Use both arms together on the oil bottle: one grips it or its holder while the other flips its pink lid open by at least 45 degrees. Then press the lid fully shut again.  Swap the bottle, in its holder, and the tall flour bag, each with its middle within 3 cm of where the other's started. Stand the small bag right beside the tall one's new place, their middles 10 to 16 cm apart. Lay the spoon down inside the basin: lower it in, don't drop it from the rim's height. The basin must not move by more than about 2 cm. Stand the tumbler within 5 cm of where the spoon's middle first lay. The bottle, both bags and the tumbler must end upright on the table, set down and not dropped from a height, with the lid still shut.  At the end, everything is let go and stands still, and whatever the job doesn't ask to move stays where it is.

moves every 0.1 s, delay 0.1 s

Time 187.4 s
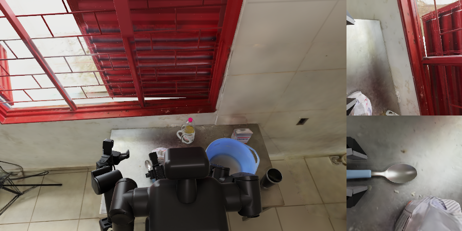C556 R457847361465590526590524537045e555770327 L419778379516558580598501479107e436775266

hold
hold
hold
R500500500500499500460
R500500500500499500460
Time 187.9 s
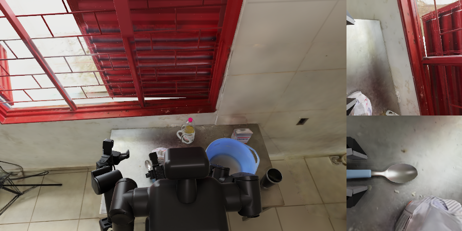C556 R456847361465590526589524538032e555770327 L419778379516558580598501479107e436775266

R500501500500500500468
R500501500500500500486
R500501499500500500486
R500501499500499500486
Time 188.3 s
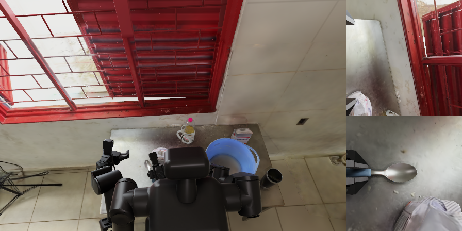C556 R456847361465590526589524538015e555770327 L419778379516558580598501479107e436775266

hold
hold
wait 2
R503481502
R505461504501499499490
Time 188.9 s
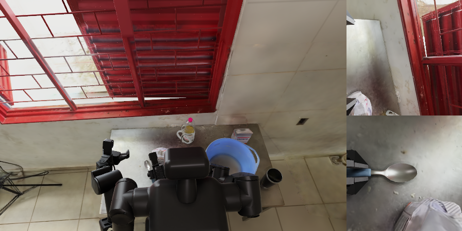C556 R458845360466591525589523539015e556770329 L419778379516558580598501479107e436775266

R504444510503495499490
R505439511504490498490
R507438515507487497490
R509438515508485495490
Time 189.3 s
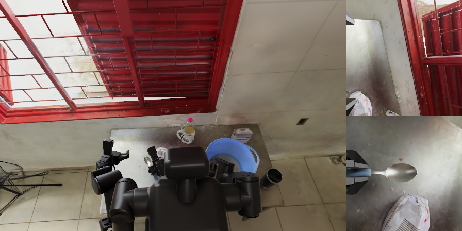C556 R461823363467591525584516551015e561766335 L419778379516558580598501479107e436775266

R514440514507485495490
R517440515507486496490
R525452513506489496490
R528461509504491497490e527470527
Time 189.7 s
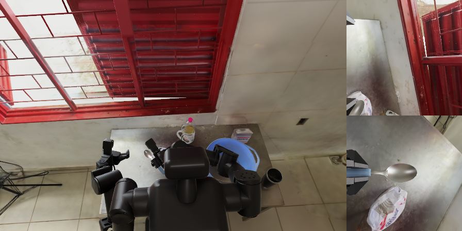C556 R469802366470592526573505568015e566757346 L419778379516558580598501479107e436775266

R531473506502494498490e533471523
R532479507503496499490
R533487502501497499490
R534490500e535482504
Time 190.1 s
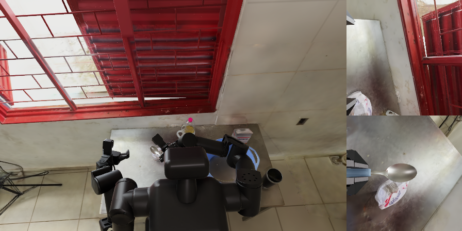C556 R482794368470592524568502574015e578749352 L419778379516558580598501479107e436775266

R534492500499500500490e537481502
R535494500
R534495499499500501490
R534495498
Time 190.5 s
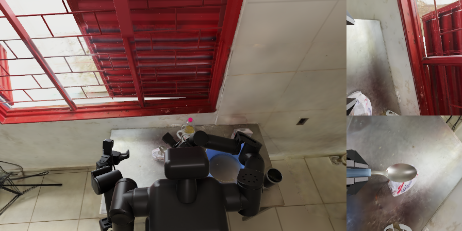C556 R497792368470593523567503574015e592743351 L419778379516558580598501479107e436775266

R535496499498500500490e534484491
R535496498e533483490
R536495500500500500490
R535496498499500501490
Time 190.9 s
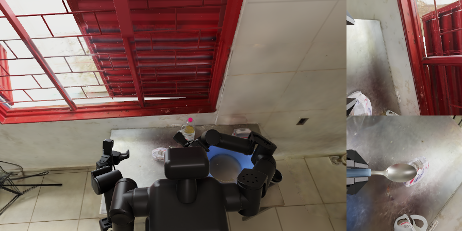C556 R512791367470593520567505574015e605738347 L419778379516558580598501479107e436775266

R535496498498501500490
R535496499
R534496498499500500490
R534496498
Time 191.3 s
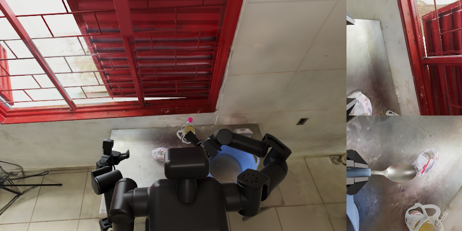C556 R526791367471594518567507573015e617733339 L419778379516558580598501479107e436775266

R534496499499500501490
R535496499498500501490
R536496499
R535496499499501499490
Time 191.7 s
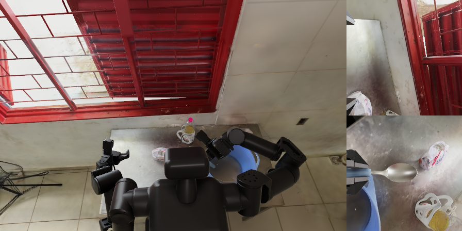C556 R541790367470594515567510573015e626727331 L419778379516558580598501479107e436775266

R534497498
R534496499499500500490
R535496497
R535496498499501500490
